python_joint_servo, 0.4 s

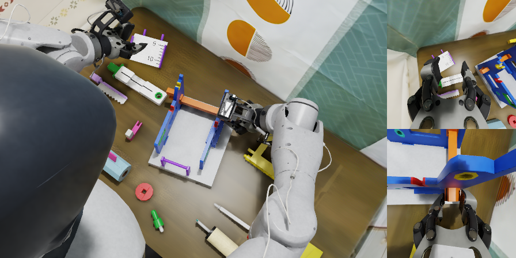R joints -15 -73 -5 -33 -84 -57 -35, 513 -64 64, -7 71 -71, 97 22 13, 36. L joints -8 -25 31 -112 -6 29 1, 512 249 203, 79 -21 -57, -26 -97 0, 47. Camera 113 -203 1105, 28 19 -94, 55 -83 0
right.servo_j([-0.258, -1.275, -0.095, -0.568, -1.458, -1.001, -0.602])
right.gripper.move(0.036)
left.servo_j([-0.135, -0.433, 0.539, -1.961, -0.106, 0.512, 0.015])
left.gripper.move(0.047)

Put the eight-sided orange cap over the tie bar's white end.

right.servo_j([-0.249, -1.288, -0.136, -0.542, -1.447, -0.999, -0.639])
right.gripper.move(0.051)
left.gripper.move(0.048)
